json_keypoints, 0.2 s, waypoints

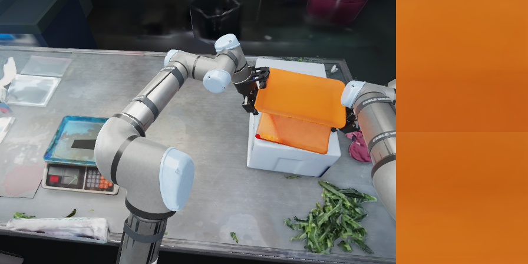R 551 -511 211, 12 42 -90, 96 -28 0, 53. L 631 -232 208, -14 -45 -88, -96 28 1, 52. Camera 2 -32 956, 56 4 -83, 3 -100 -3
{"right": {"points": [536.4, -561.5, 318.7, 516.4, -500.4, 211.1, 586.2, -521.0, 211.0]}, "left": {"points": [648.2, -177.3, 314.2, 596.7, -221.2, 208.7, 666.0, -241.8, 208.2]}}

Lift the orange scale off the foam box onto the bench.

{"right": {"points": [535.6, -562.7, 311.7, 515.1, -500.5, 204.7, 585.6, -521.1, 204.4]}, "left": {"points": [648.0, -176.3, 313.7, 596.3, -221.2, 208.6, 666.5, -241.9, 208.3]}}
